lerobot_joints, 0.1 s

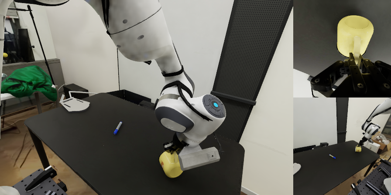R joints -19 19 -6 -133 57 146 -124, 501 -169 131, 28 34 -90, -76 65 0, 14. Camera 38 -313 603, 77 48 -43, 54 -84 3
{"j1.pos": -19.1, "j2.pos": 18.6, "j3.pos": -5.8, "j4.pos": -133.0, "j5.pos": 56.9, "j6.pos": 145.7, "j7.pos": -123.9, "grip.pos": 16}

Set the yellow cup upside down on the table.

{"j1.pos": -9.8, "j2.pos": 15.3, "j3.pos": -10.1, "j4.pos": -135.4, "j5.pos": 37.0, "j6.pos": 152.4, "j7.pos": -103.4, "grip.pos": 0}
